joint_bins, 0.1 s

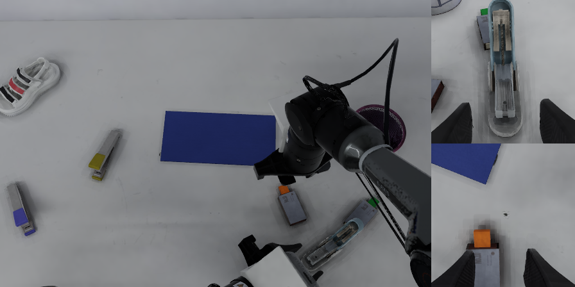R joints 28 112 -80 -1 60 9, 340 -123 60, 5 -1 -100, 31 -95 3, 31. L joints -71 112 -45 -21 -35 8, 199 -125 44, 48 -72 -49, -83 -55 0, 43. Camera 1 8 868, 44 0 -90, -1 -100 0

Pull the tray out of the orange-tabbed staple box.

129 130 127 128 129 128 93 128 128 128 128 128 128 127
